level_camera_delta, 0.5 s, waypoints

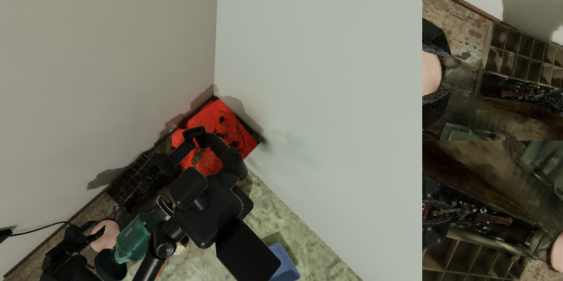R -424 1165 16, -39 85 -35, -91 -30 29, 15. L -630 1054 -220, 18 91 37, 90 0 -44, 49. Camera 1218, 1 97 26, 100 -1 0

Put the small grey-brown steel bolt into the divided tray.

R559421558500499501535 L500500500500500500501
